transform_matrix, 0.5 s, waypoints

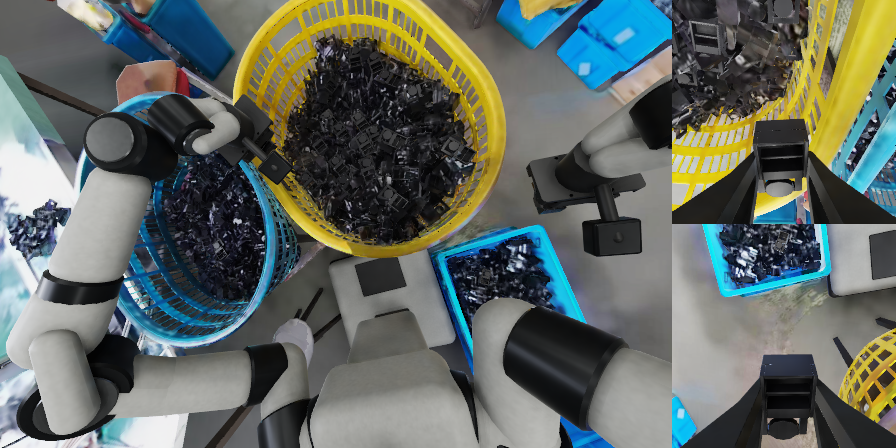R 225 -348 816, -28 -10 -96, 17 98 -15, 29. L 503 109 839, 21 4 -98, -44 89 -6, 30. Camera 247 -67 1256, 11 18 -98, -29 -94 -20
right matrix: -0.946 0.166 -0.277 0.225 0.199 0.975 -0.095 -0.348 0.255 -0.145 -0.956 0.816; gripper: 0.029
left matrix: -0.872 -0.444 0.206 0.503 -0.446 0.894 0.041 0.109 -0.202 -0.056 -0.978 0.839; gripper: 0.030

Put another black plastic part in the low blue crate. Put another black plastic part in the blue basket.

right matrix: -0.890 0.316 -0.330 0.174 0.341 0.940 -0.021 -0.394 0.303 -0.131 -0.944 0.680; gripper: 0.000
left matrix: -0.855 -0.471 0.217 0.491 -0.477 0.878 0.027 0.202 -0.204 -0.080 -0.976 0.877; gripper: 0.000
